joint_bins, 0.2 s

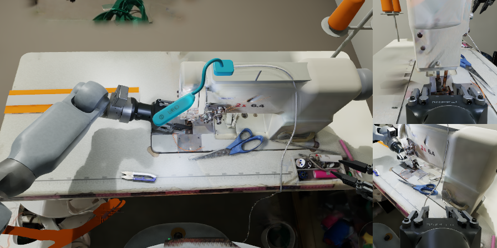R joints -127 57 83 118 24 -12 -66, 241 -375 167, 58 53 -62, 67 -74 0, 36. L joints 40 -60 16 -63 -23 -12 64, 442 -35 28, -5 -94 -34, -100 5 -1, 47. Camera 99 26 756, 41 -6 -91, -5 -100 5

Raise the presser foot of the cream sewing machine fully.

128 128 128 128 128 128 128 91 129 131 127 127 125 127 129 125
